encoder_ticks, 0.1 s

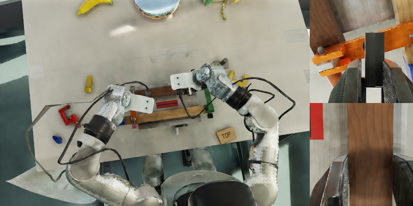R joints -89 -34 74 27 32 35 63, 338 -15 83, -1 42 -91, 100 5 1, 30. L joints -112 72 -111 0 -31 14 -67, 286 175 125, 1 -6 -100, -96 26 -3, 14. Camera 176 101 833, 16 -2 -99, -10 -99 0
1031,1657,2890,2357,2410,2450,2766,30,771,2871,787,2045,1694,2206,1285,14

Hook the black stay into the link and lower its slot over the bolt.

1031,1657,2890,2357,2410,2450,2766,0,762,2873,790,2019,1645,2321,1312,0
